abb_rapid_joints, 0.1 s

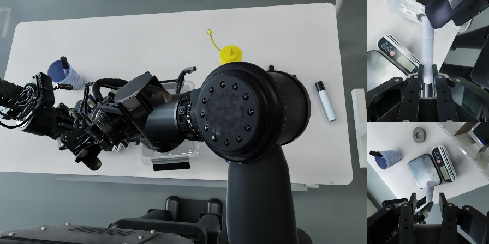R joints 109 0 -21 89 -130 17 17, 310 113 243, 19 51 -84, -59 -62 -51, 41. L joints -98 49 34 -100 93 -31 -29, 288 179 195, -6 -42 -91, -85 -46 27, 15. Camera 161 -193 851, 24 17 -95, 7 -98 -16
T_ROB_R: MoveAbsJ [109.1,0.5,-20.8,89.3,-129.7,16.9,16.5], vmax, fine, tool0;
T_ROB_R: g_MoveTo 41.1;
T_ROB_L: MoveAbsJ [-97.5,49.1,33.6,-99.5,92.6,-31.1,-29.1], vmax, fine, tool0;
T_ROB_L: g_MoveTo 14.9;

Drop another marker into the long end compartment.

T_ROB_R: MoveAbsJ [107.7,2.4,-21.3,87.2,-130.0,16.7,16.1], vmax, fine, tool0;
T_ROB_R: g_MoveTo 42.0;
T_ROB_L: MoveAbsJ [-97.6,49.1,33.6,-99.6,92.6,-31.1,-29.1], vmax, fine, tool0;
T_ROB_L: g_MoveTo 0.0;
